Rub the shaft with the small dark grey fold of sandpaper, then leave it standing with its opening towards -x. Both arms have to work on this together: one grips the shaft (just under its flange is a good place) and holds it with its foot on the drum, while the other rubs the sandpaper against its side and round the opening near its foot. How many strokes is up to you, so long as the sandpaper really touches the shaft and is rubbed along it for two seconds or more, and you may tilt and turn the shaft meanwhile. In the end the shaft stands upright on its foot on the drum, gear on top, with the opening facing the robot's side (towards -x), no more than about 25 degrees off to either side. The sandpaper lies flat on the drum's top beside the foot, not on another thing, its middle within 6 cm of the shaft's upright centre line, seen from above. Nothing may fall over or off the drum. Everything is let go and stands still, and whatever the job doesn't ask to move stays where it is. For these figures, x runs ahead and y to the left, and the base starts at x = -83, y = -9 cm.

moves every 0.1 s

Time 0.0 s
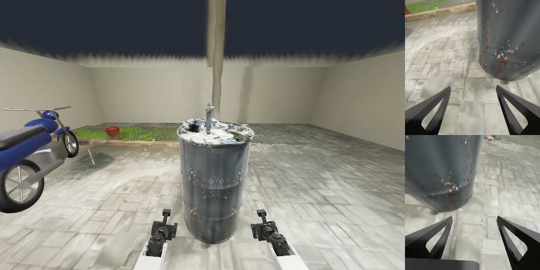C520 R587690368508562578599485502089e579660216 L446688368494559580599513498089e451660216 E500520

R500493500e500493500 L500493500e500493500 B500500502
R500485501e499486501 L501485500e500486500
R500478501e499480501 L501479500e500480500
R500475501e500477501 L501477500e500477500
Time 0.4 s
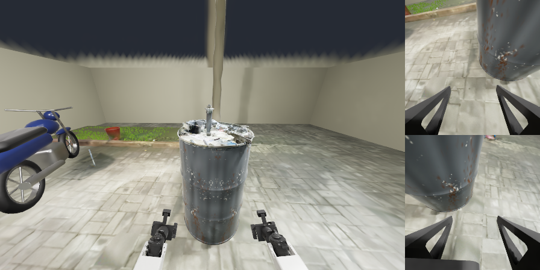C520 R589688367508563578599485502089e580657216 L447686368494560580599513498089e452658216 E500520

R500475501e499477500 L501476500e501477500
R500475501e499477500 L501476500e501477500
R500475501e499477500 L501476500e501477500
R500475501e499476500 L501476500e501477500
